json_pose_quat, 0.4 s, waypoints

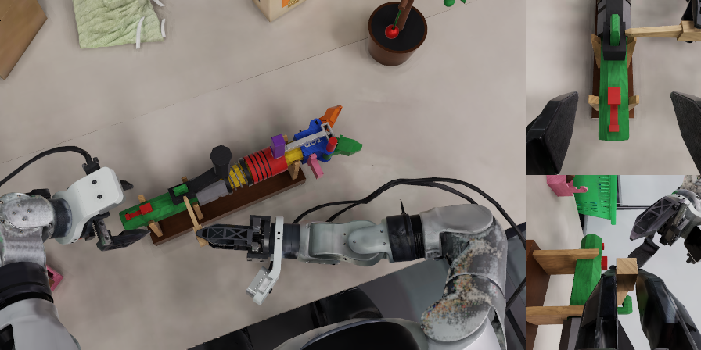R 249 87 128, 39 92 2, -1 -2 100, 13. L 307 169 149, 3 -70 -71, -100 -8 4, 66. Camera 66 65 940, 28 -10 -96, -33 -94 0
{"right": {"position": [0.249, 0.087, 0.128], "rotation": [0.140, 0.139, 0.687, 0.699], "gripper": 0.013}, "left": {"position": [0.307, 0.169, 0.149], "rotation": [0.268, 0.685, -0.623, 0.266], "gripper": 0.066}}

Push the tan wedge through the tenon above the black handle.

{"right": {"position": [0.253, 0.088, 0.128], "rotation": [0.134, 0.137, 0.687, 0.701], "gripper": 0.008}, "left": {"rotation": [0.269, 0.684, -0.623, 0.268]}}
